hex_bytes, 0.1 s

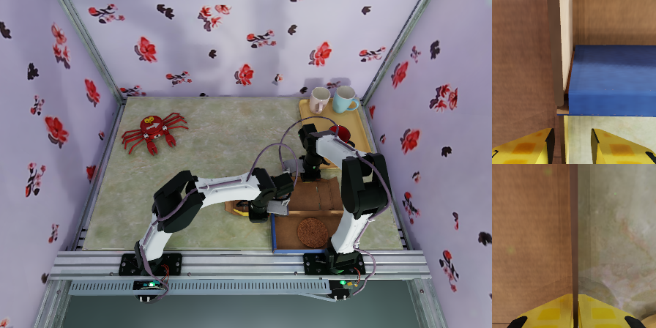R 242 916 486, 2 100 0, -1 1 100, 2. L 53 914 339, 0 100 1, 1 1 -100, 26. Camera 949, 1 86 51, 100 -1 0

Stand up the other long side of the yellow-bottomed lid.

800800800800800800FFF8037FE7D78058067FAB83
